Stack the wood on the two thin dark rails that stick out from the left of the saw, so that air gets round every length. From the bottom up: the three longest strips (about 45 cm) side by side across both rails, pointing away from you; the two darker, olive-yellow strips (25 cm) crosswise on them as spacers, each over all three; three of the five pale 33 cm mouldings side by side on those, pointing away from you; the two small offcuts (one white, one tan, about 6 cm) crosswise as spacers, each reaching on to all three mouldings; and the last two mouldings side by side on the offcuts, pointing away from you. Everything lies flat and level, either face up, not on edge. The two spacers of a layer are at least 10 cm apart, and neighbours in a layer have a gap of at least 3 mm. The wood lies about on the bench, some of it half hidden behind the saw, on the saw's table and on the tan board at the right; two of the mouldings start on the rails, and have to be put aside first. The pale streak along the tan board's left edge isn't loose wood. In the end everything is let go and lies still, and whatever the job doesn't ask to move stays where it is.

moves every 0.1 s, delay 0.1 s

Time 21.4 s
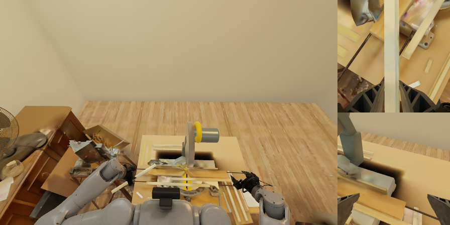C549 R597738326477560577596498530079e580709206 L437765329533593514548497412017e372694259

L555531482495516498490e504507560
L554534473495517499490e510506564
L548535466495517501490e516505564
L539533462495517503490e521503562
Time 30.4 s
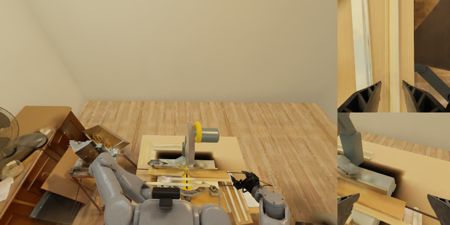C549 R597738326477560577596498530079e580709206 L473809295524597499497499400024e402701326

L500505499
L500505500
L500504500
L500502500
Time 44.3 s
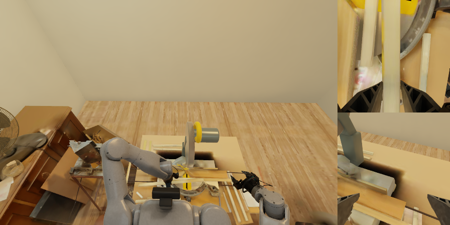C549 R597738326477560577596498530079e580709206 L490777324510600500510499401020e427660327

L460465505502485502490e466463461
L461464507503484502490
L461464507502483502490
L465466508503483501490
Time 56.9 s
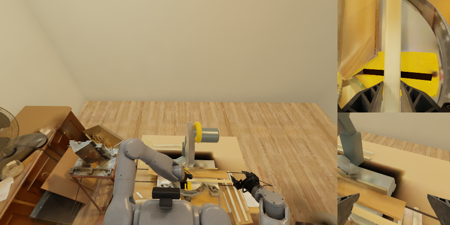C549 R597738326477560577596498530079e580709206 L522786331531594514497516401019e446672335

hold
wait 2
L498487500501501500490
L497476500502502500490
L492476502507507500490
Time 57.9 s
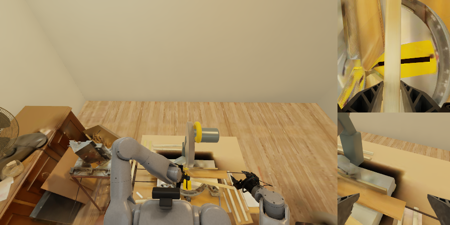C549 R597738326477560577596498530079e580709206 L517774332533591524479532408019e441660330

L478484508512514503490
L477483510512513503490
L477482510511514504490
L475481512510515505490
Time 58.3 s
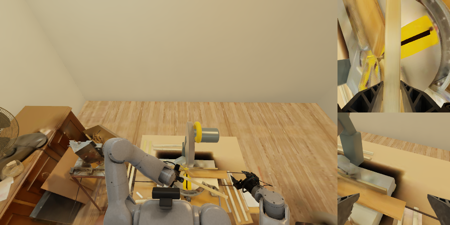C549 R597738326477560577596498530079e580709206 L508768335535588532459545421019e436651323

L475479515511515504490
L473477517510514504490
L472477517509514505490
L472475520509515505490
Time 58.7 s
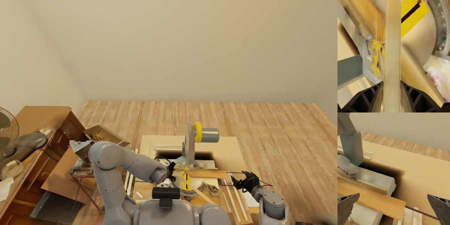C549 R597738326477560577596498530079e580709206 L498759339537586535439551440019e429641312

L471475521508515506490
L469474524508514506490
L469472525507515505490
L469471527506515505490
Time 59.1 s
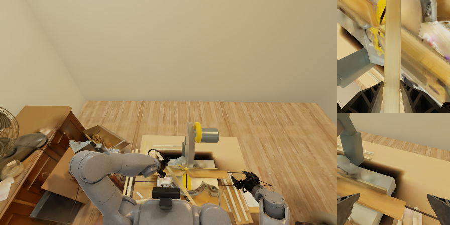C549 R597738326477560577596498530079e580709206 L487750346538586534422550462019e421634297

L469470529506515505490
L468469530506515505490
L467469530505515505490
L467469531504516504490
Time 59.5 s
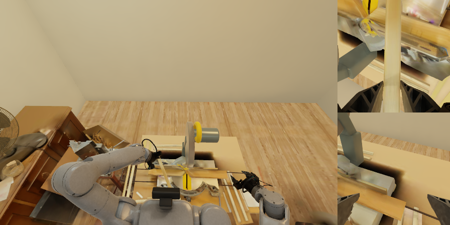C549 R597738326477560577596498530079e580709206 L474739355539587530411544487019e413633287

L467469532504516504490
L480480521503508502490
L494492509
hold
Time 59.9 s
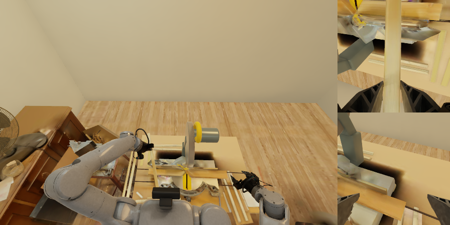C549 R597738326477560577596498530079e580709206 L464729364539588527408540504019e407635285

hold
L498502501499499499490e501500502
L494509504497498499490e504500508
L487519509495497500490e510500516
L480529513492496501490e516501525
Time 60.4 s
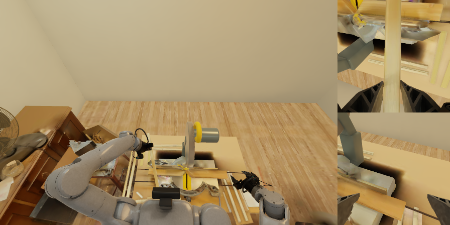C549 R597738326477560577596498530079e580709206 L462731365540588525409541502019e408635287

L472537516490495501490e521503532
L465544516490494502490e525507538
L458549515489494504490e529512542
L454551512489496505490e533518546
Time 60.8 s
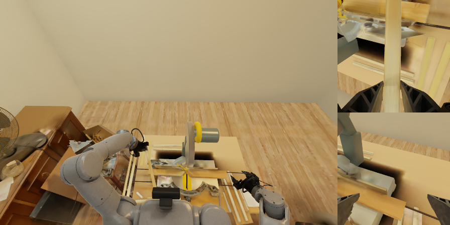C549 R597738326477560577596498530079e580709206 L452745371539590517409541491019e416637300

L451552510489497507490e536524547
L450550506489498509490e537531547
L454547504489501509490e538538544
L461543502489503509490e538544541
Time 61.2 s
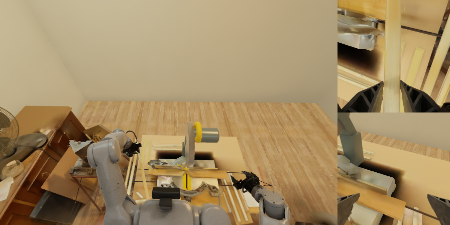C549 R597738326477560577596498530079e580709206 L434764374533594504407533482019e429647318

L469539501489506509490e538548535
L479535499490508509490e536550528
L490533499490509508490e534550522
L500530497490511506490e531549516
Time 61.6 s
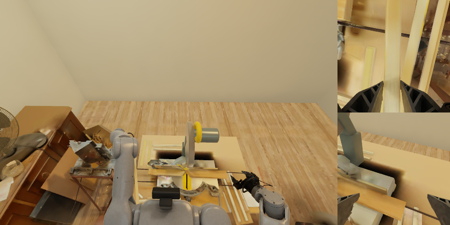C549 R597738326477560577596498530079e580709206 L424778374524596488403522486019e443665332

L507527496491511505490e528545510
L511524494492510504490e524539506
L512521494493509503490e519533503
L510516495494507502490e514525501
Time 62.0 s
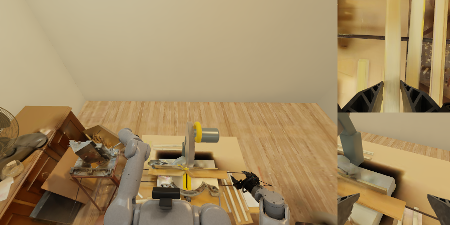C549 R597738326477560577596498530079e580709206 L428788373517595474401517497019e453681336

L506510497496504502490e508515500
L502504498e504506500
hold
hold
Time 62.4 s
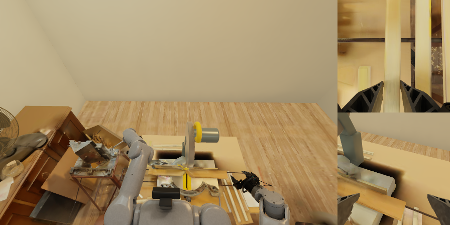C549 R597738326477560577596498530079e580709206 L431792372514594469401515501019e457687337

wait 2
L499502500
L499503500
L499504500
L499504500
L499505500500499500490
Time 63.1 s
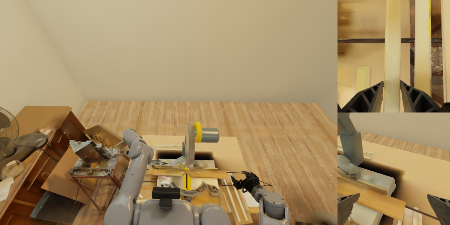C549 R597738326477560577596498530079e580709206 L430793372514594468401515501019e457688337

L499505501
L498504501
L499504501500499500490
L499504500
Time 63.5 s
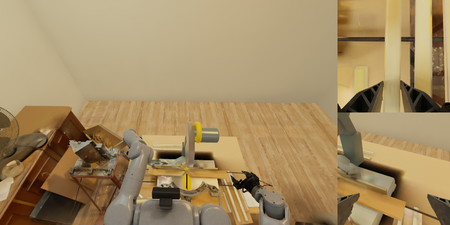C549 R597738326477560577596498530079e580709206 L430794372514594468401515500019e456689337

L499504500
L499504500500499501490
L499503501
hold
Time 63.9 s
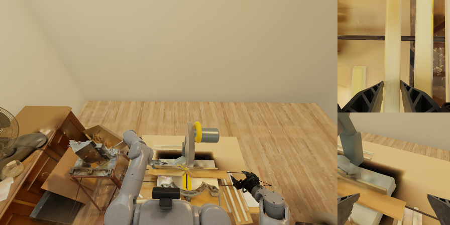C549 R597738326477560577596498530079e580709206 L430796372514594468401514499019e456690337

hold
hold
hold
L499500500501500500514
L499500500501500500508
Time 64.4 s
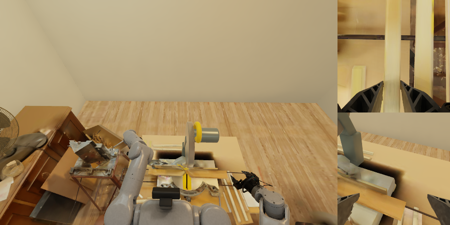C549 R597738326477560577596498530079e580709206 L430796372514594468401514499020e456691337

L500499500500500500505
hold
hold
hold
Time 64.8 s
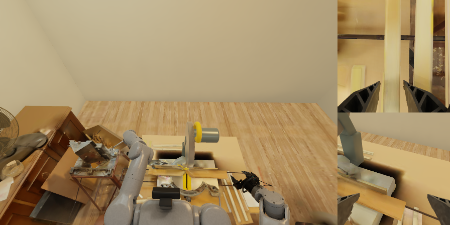C549 R597738326477560577596498530079e580709206 L430796372514594469401514499027e456690337

hold
L501489501501499500500
L501478502503498501500
L502479505508494503500
L503486508512490504500
L502490506512487505500
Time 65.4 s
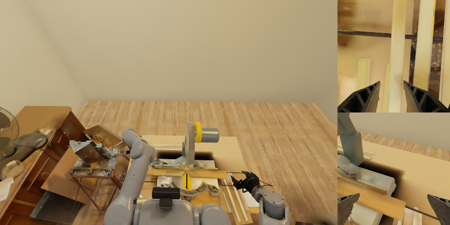C549 R597738326477560577596498530079e580709206 L431790374514596477401512493027e461684335

L502490506512486505500
L502490505510486505500e514479489
L501490505509486505500e509477490
L506491506509484502500
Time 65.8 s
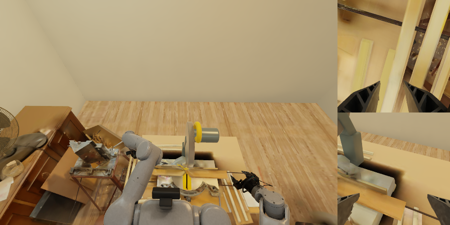C549 R597738326477560577596498530079e580709206 L431786377508600496404507474027e470678331

L504493504508484502500
L501493503507484502500e509489491
L500493503506483502500e504485493
L504494504505482500500
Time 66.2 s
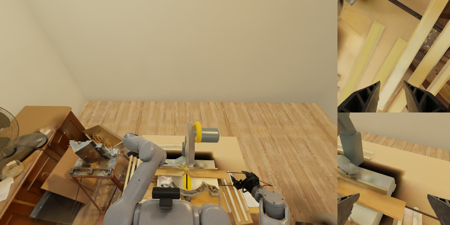C549 R597738326477560577596498530079e580709206 L432783380504600509413508452027e475674327

L503495503504482500500
L502496501503483501500e500488495
L502496501503483500500e496484496
L504496502503482499500
